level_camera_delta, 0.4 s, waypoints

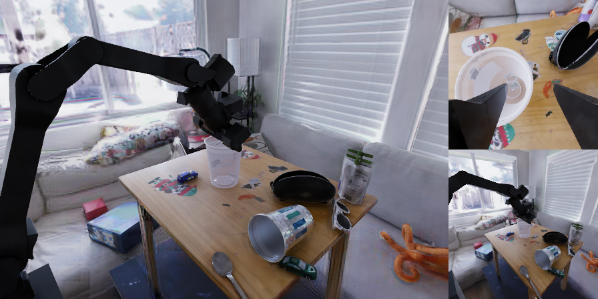R 16 253 635, 43 82 38, 56 8 -82, 62. Camera 402, 0 39 92, 100 1 0

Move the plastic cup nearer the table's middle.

R508525507500500500478
